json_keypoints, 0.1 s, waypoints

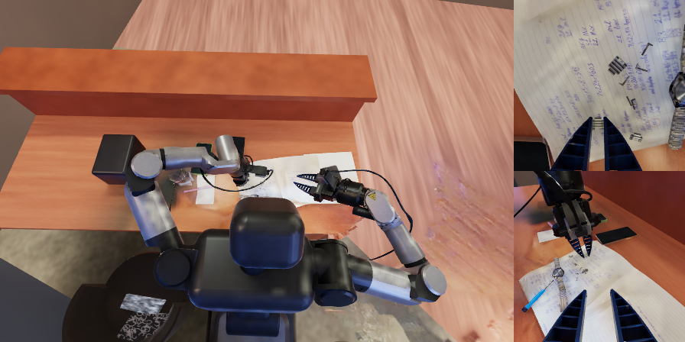R 324 -174 132, 39 84 -37, 91 -42 0, 27. L 378 36 19, 9 -22 -97, -99 8 -11, 12. Camera -33 -3 1025, 40 -1 -91, 2 -100 1
{"right": {"points": [276.6, -274.7, 177.0, 302.4, -163.9, 132.0, 345.1, -183.9, 131.9]}, "left": {"points": [366.6, 62.6, 135.4, 361.7, 37.3, 17.1, 393.9, 34.7, 20.8]}}

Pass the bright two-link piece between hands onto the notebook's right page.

{"right": {"points": [278.8, -253.2, 174.4, 305.1, -142.6, 129.6, 347.3, -162.5, 129.4]}, "left": {"points": [365.8, 60.7, 170.2, 364.9, 34.1, 52.8, 384.9, 34.2, 54.3]}}
